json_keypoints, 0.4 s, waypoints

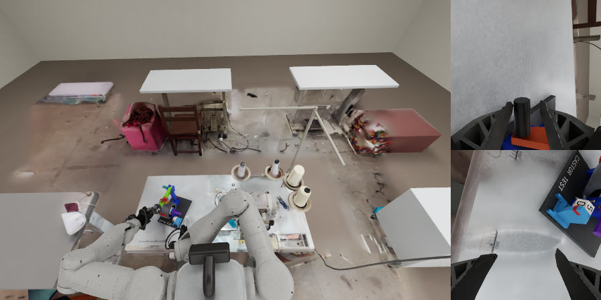R 272 183 99, 46 24 -86, 85 17 50, 62. L 458 410 48, 74 -30 -61, 57 -21 80, 32. Camera -71 -56 1216, 66 -2 -75, -5 -100 -2
{"right": {"points": [217.0, 154.6, 202.0, 237.3, 176.1, 78.7, 307.0, 189.9, 119.9]}, "left": {"points": [368.8, 445.7, 120.7, 472.4, 404.6, 69.0, 442.6, 415.7, 27.2]}}

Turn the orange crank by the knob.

{"right": {"points": [216.9, 154.6, 202.2, 237.1, 176.1, 78.9, 306.8, 189.9, 119.9]}, "left": {"points": [375.5, 443.4, 113.2, 470.3, 404.8, 49.5, 457.5, 409.7, 31.5]}}
